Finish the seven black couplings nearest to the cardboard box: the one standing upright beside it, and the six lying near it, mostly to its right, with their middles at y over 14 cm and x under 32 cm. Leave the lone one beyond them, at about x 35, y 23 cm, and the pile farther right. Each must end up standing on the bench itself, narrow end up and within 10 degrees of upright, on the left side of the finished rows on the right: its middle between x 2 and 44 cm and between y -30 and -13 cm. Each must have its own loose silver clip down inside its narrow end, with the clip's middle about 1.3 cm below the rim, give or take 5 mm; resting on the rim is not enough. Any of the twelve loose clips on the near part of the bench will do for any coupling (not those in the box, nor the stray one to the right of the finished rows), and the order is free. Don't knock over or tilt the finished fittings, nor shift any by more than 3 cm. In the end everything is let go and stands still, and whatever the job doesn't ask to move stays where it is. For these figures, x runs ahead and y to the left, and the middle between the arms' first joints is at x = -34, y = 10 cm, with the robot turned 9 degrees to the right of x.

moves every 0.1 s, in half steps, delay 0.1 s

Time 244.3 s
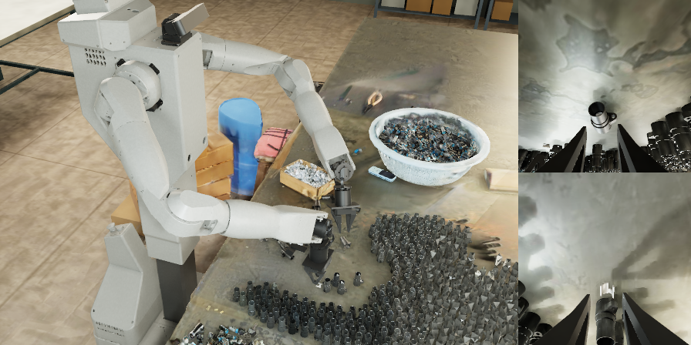C535 R551822566501600499546501589031e453731534 L580819622506590457599501515029e536725735

hold
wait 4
R498508499502502501495 L498502495501494498500
R497518501502504501495 L492506493501490498500
R496524500500504500495 L485514490499488502500
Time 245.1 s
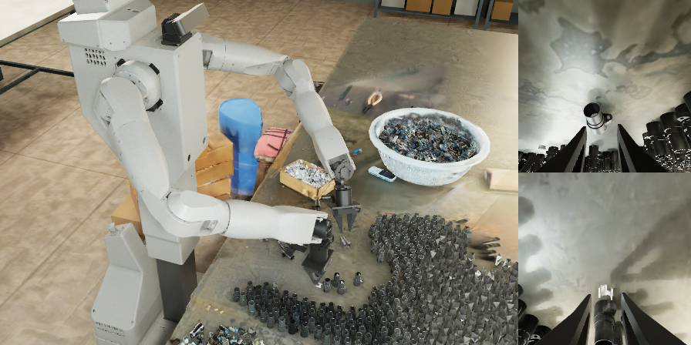C535 R551823567500600500546500589027e453732535 L581819622509590458598498518029e535726736

R496524500 L480522490500486504500e476554502
R497524501 L488526491501486503500e473558498
R499524497 L488532491501488503500
R501514496 L485544494503494503500
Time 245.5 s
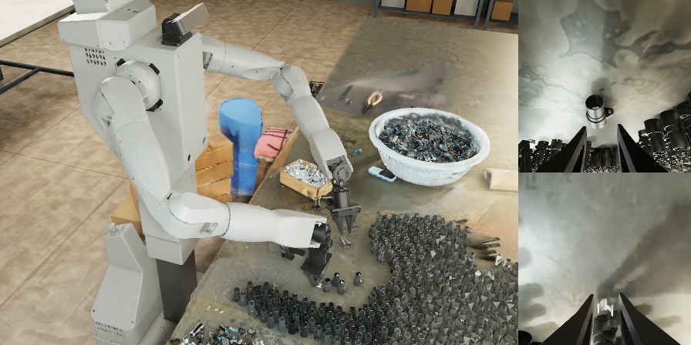C535 R550827567500600500547499588024e453733536 L580819619513590458596499528029e532733735

R501506498 L490542486
R501504498500502500495 L495522485
R501504498500502500495 L496508488
R501504498500502500494 L496500494
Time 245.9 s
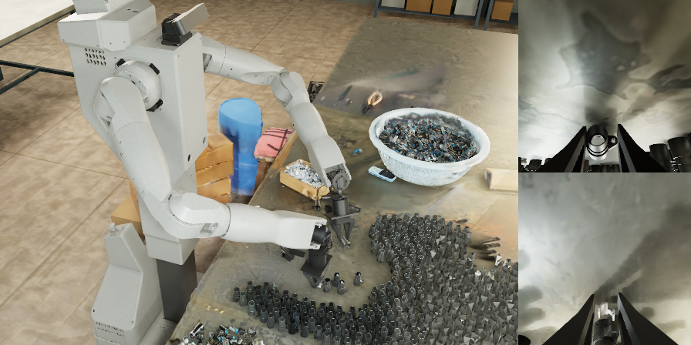C535 R550828567500600500547500588021e454734536 L579826619512591461595500530029e531737733

R502502501500502500494 L496500494
R501504503500502500494 L497500497
R501502503501502498495 L498500495
R501502503501500498495
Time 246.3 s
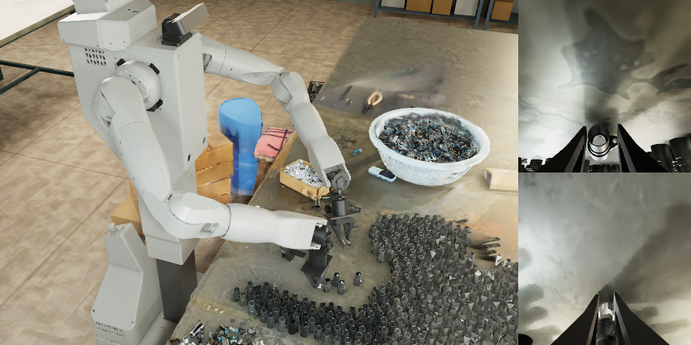C535 R550828566500600500548500588015e454734536 L579827619512591460595500530029e531737732

hold
R497502501500500500507 L498500499498500499495
L499500497498500499495
L500500500500500500494
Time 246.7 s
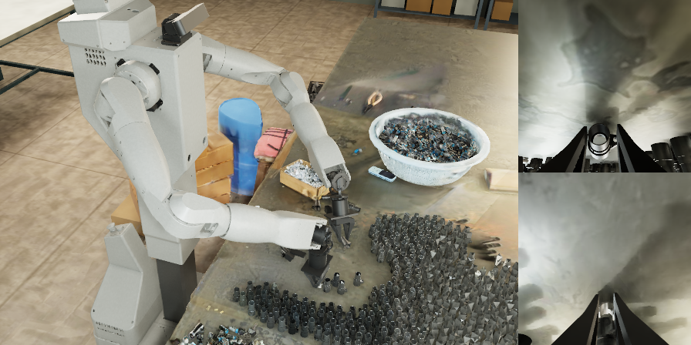C535 R551828566500600500548500588014e454734536 L579826618512591460596500530026e531737732

L500500500500500500494
L501500503500500500494
L499500502500500500494
hold
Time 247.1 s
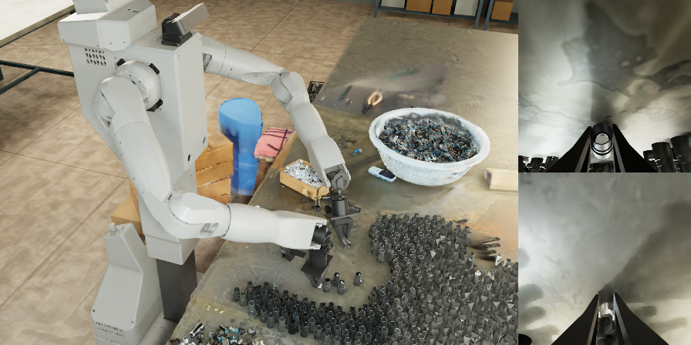C535 R551828566500600500548500588014e454734536 L579826618512591460596500529019e531737732

hold
hold
R494490504 L500500500500500500507
R489476507
R488462504 L500486500
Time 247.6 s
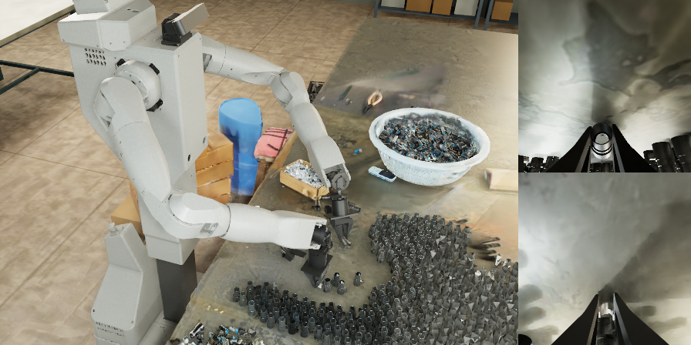C535 R550828568501600500548500587014e453734536 L579826618512591460596500529019e531737733

R493450497 L500470500
R500462489 L500470500
R506474489 L510474502
R505486493 L510478502
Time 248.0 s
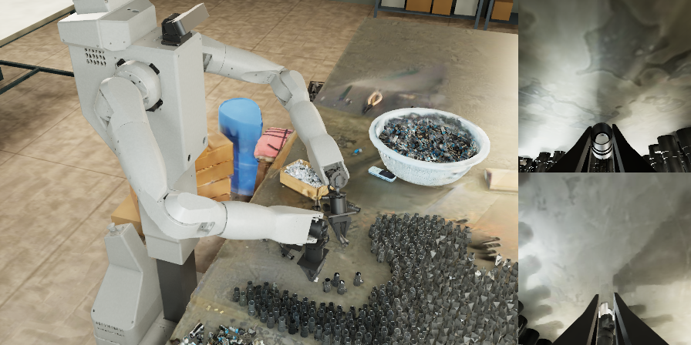C535 R548823569500600500548499588014e451732534 L577823618511591459596501528019e531736734

R500492494 L507482505
R500492494 L503484503
R500492494 L506488502
R501494496 L506492502
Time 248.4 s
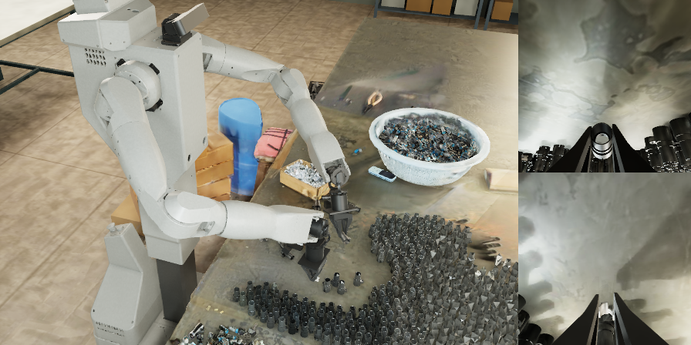C535 R548822568500600500548500588014e451732533 L578820618512591459596500528019e532734734

R503494499 L506496502
R503496499 L503498503
L503498503
L503498503
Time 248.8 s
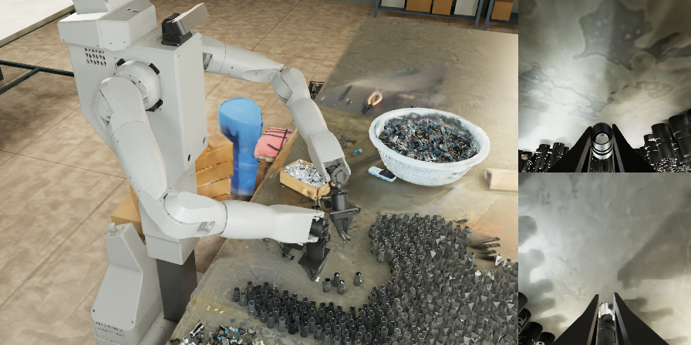C535 R548822568500600500548500588014e452731533 L578820618512591459596500529019e532734734

L504498501
hold
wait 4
R499494497511512498500
R499488497521524495500
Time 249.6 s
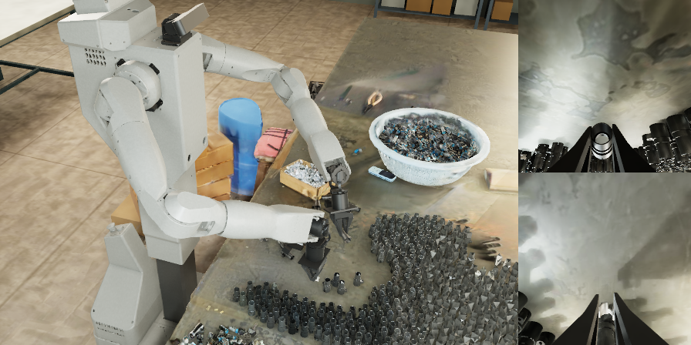C535 R548821569500600501549499587014e451731533 L578820618512591459596500529019e532734735

R499488487526532493500
R490496481526532495500
R484504485525532497500
R485506488525532497500
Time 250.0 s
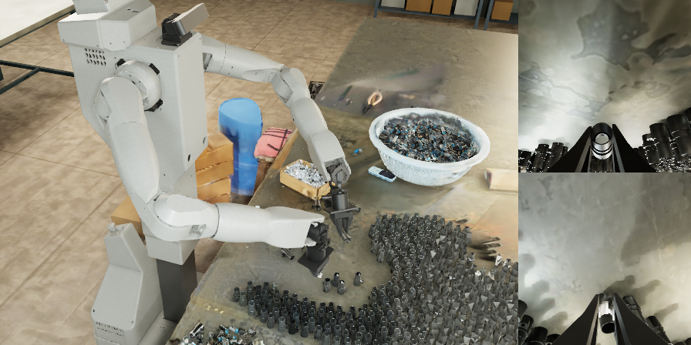C535 R550817567508598519565481574014e446731530 L578820618512591459596500529019e532734735

R489502489525532497500
R492498488525532497500
R492498488523534496500
R492500488523534496500
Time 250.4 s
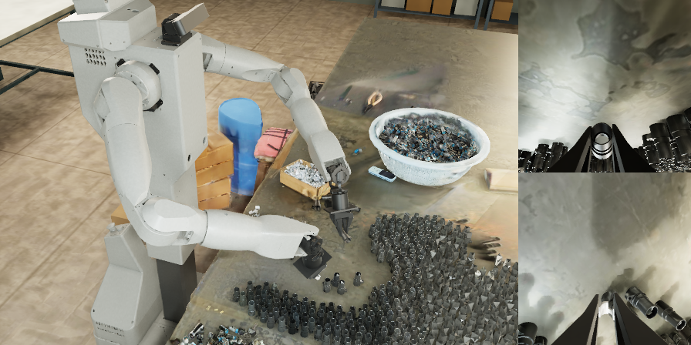C535 R550815566517593533578467553014e438732527 L578820618512591459596500529019e532734735

R489502489525532497500
R489502489522532498500
R487502489522534498500
R489500489523534496500e453518495
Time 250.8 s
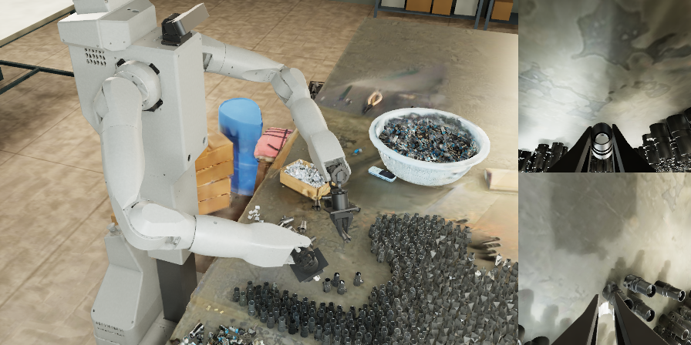C535 R550813564529585543586457527014e431734525 L578820618512591459596500529019e532734735

R489502489522534498500e454520498
R485508490523534500500
R483510494523532500500
R488504491522532498500
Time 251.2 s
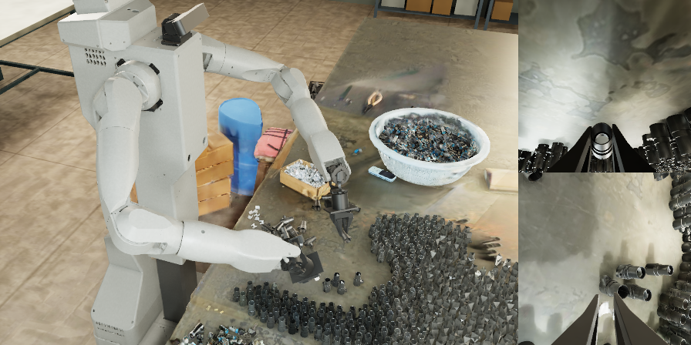C535 R549811562543576549588452498014e423736524 L578820618512591459596500529019e532734735

R490500488520534497500
R490498488522534500500
R487502489522534500500
R489504489522534500500
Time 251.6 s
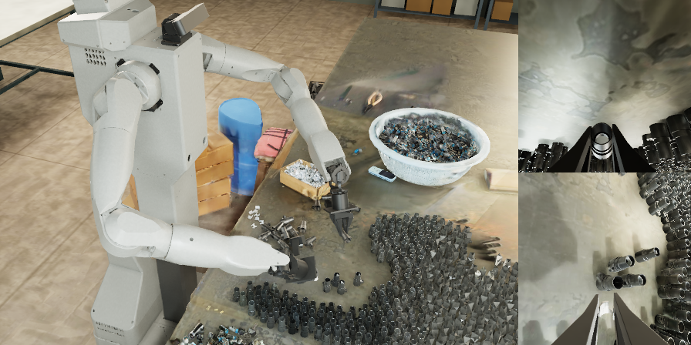C535 R550809560557567548582452470014e416737523 L578820618512591459596500529019e532734735

R488504491522534500500
R488502491521534501500
R488502491521534501500
R488502491519534501500
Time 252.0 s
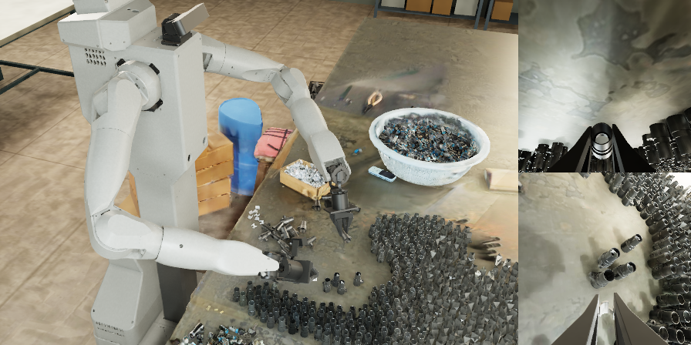C535 R549807558569558543571457444014e410739523 L578820618512591459596500529019e532734735

R488502491519534501500
R488504493521534501500e464520510
R488502491521534501500e466522511
R485508494521534501500
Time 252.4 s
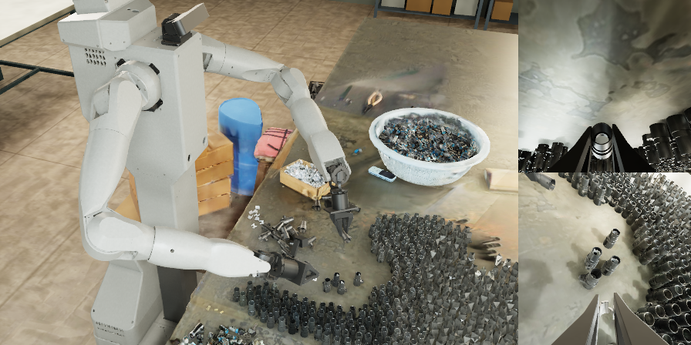C535 R550804555580551532553466422014e404741524 L578820618512591459596500529019e532734735

R483512500522532504500
R486508497522534504500
R492500493521534501500
R493498495519534501500
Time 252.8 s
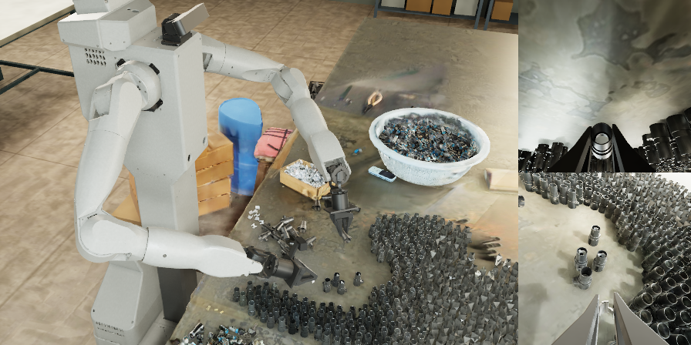C535 R549804552586548519532479408014e400744526 L578820618512591459596500529019e532734735

R490502498520534503500
R490504503522532504500
R500506504518526503500
R507510509512520502500e503536527
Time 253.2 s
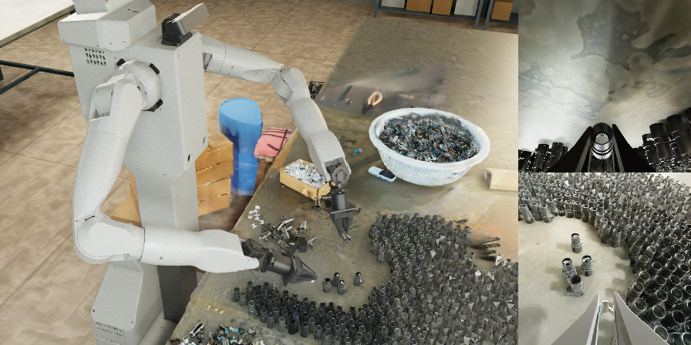C535 R548802550589546504508493401014e397747528 L578820618512591459596500529019e532734735

R515516516506510502500e510536525
R514522525
R507524522
R507514509
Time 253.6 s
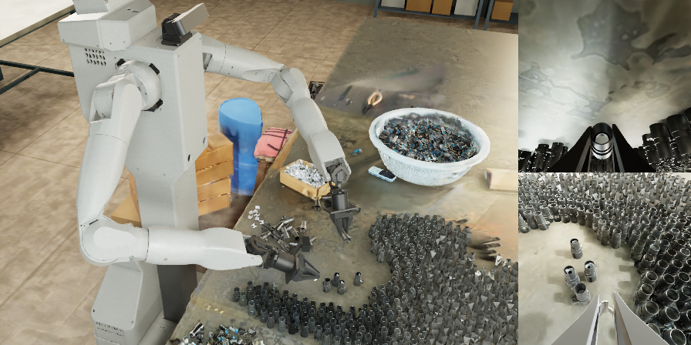C535 R551804553589546501502498400014e399752532 L578820618512591459596500529019e532734735

R509508504
R511508504
R509506504
R508508507
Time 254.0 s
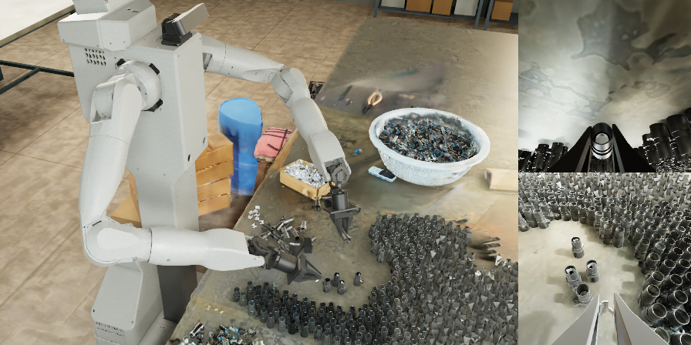C535 R553805554589546501502498400014e401754533 L578820618512591459596500529019e532734735

R508510507
R508512507
R506508507
R502504501
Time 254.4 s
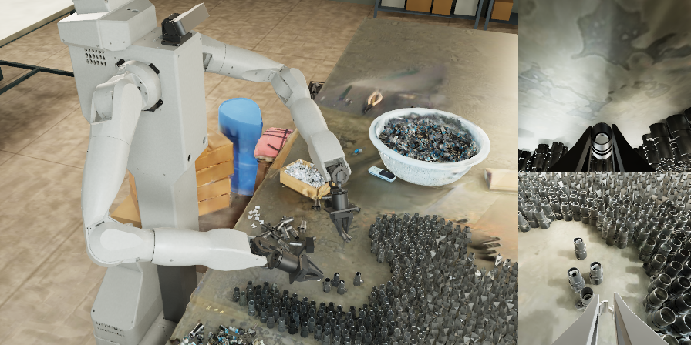C535 R554806556589546501502498400014e402755534 L578820618512591459596500529019e532734735

hold
R500502496
hold
hold
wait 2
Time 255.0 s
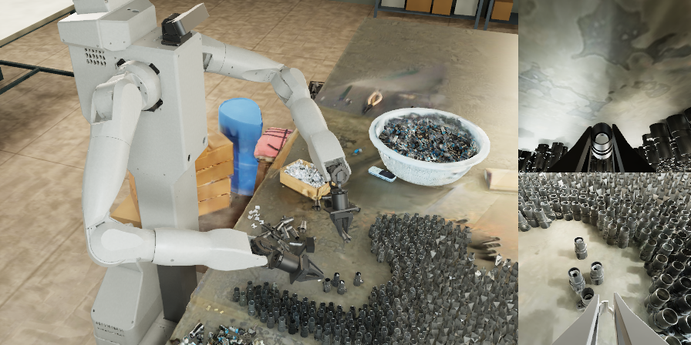C535 R554807556588547501502497400014e403756535 L578820618512591459596500529019e532734735

hold
R507504505
R513508511
R515510516499500497500
R516510521
R514512518
